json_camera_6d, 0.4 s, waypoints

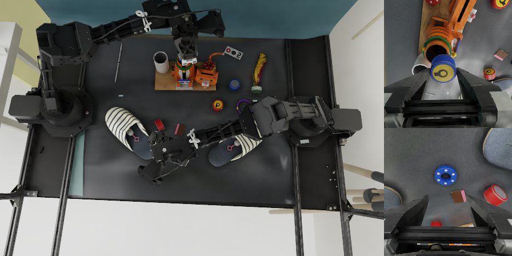R -62 67 884, 14 1 99, -84 -53 12, 62. L -28 -252 828, -3 24 97, 24 94 -23, 41. Camera 943, 1 -23 -97
{"right": {"position": [-0.062, 0.067, 0.884], "rotation": [-0.522, 0.850, 0.069, -0.842, -0.526, 0.122], "gripper": 0.062}, "left": {"position": [-0.028, -0.252, 0.828], "rotation": [0.970, -0.229, 0.083, 0.242, 0.943, -0.226], "gripper": 0.041}}

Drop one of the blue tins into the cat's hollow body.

{"right": {"position": [-0.062, 0.067, 0.882], "rotation": [-0.526, 0.848, 0.062, -0.840, -0.530, 0.116], "gripper": 0.063}, "left": {"position": [-0.029, -0.258, 0.835], "rotation": [0.969, -0.237, 0.074, 0.248, 0.943, -0.224], "gripper": 0.029}}
